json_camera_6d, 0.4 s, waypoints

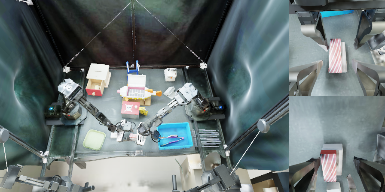R -46 290 1359, -22 50 83, -13 83 -54, 58. L -87 274 1363, 70 46 55, -14 84 -52, 58. Camera 1340, 1 -53 -85
{"right": {"position": [-0.046, 0.290, 1.359], "rotation": [0.966, 0.230, 0.118, -0.133, 0.832, -0.538], "gripper": 0.058}, "left": {"position": [-0.087, 0.274, 1.363], "rotation": [0.697, -0.283, -0.659, -0.145, 0.844, -0.516], "gripper": 0.058}}

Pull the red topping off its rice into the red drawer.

{"right": {"position": [-0.044, 0.295, 1.376], "rotation": [0.969, 0.226, 0.100, -0.142, 0.838, -0.528], "gripper": 0.058}, "left": {"position": [-0.083, 0.271, 1.359], "rotation": [0.690, -0.299, -0.659, -0.134, 0.842, -0.522], "gripper": 0.058}}
